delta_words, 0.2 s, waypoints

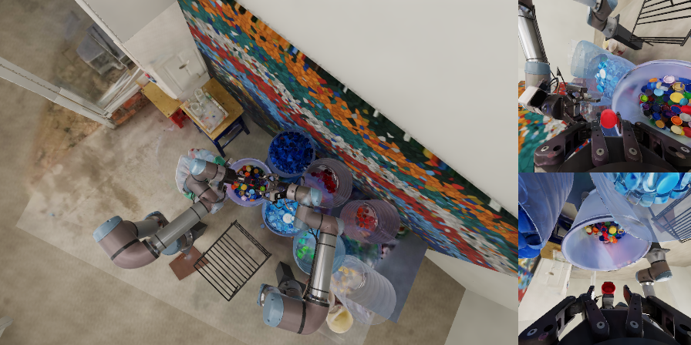R -2 1212 49, -85 47 22, -25 0 -97, 61. L -44 1218 60, 79 58 -20, -56 82 14, 34. Camera 1569, 0 100 9, 100 0 0

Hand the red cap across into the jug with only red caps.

R left 2 down 1 away 1 tipaway 0 close 1 L right 0 close 33
